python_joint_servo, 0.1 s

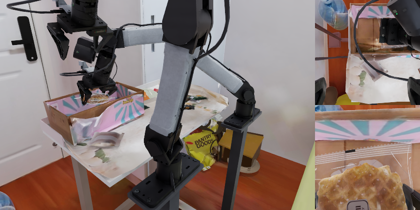R joints 48 144 141 -64 12 46, 408 175 94, 41 14 -90, 3 -99 -14, 83. L joints 12 78 98 -84 7 11, 279 272 299, 46 -3 -89, -1 -100 3, 98. Camera -276 573 401, 62 -68 -40, -74 -67 -1
right.servo_j([0.843, 2.520, 2.453, -1.113, 0.216, 0.804])
right.gripper.move(0.083)
left.servo_j([0.215, 1.363, 1.705, -1.458, 0.124, 0.193])
left.gripper.move(0.098)

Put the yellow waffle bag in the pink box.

right.servo_j([0.845, 2.536, 2.316, -0.981, 0.262, 0.858])
right.gripper.move(0.078)
